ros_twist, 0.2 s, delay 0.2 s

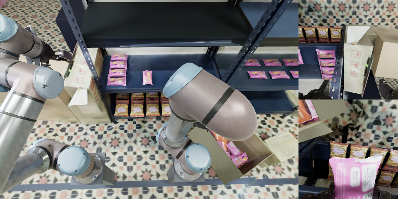R 409 -351 607, 45 7 -89, -16 99 0, 63. L 374 336 993, 50 1 -87, -3 100 -1, 88. Camera -147 -35 1507, 53 -3 -85, -3 -100 2

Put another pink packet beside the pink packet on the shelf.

right_twist: {linear: {x: 0.252, y: 0.193, z: 0.006}, angular: {x: -0.03, y: -0.02, z: -0.20}}
right_gripper: {position: 0.064}
left_twist: {linear: {x: 0.000, y: 0.000, z: 0.000}, angular: {x: 0.00, y: 0.00, z: 0.00}}
left_gripper: {position: 0.088}
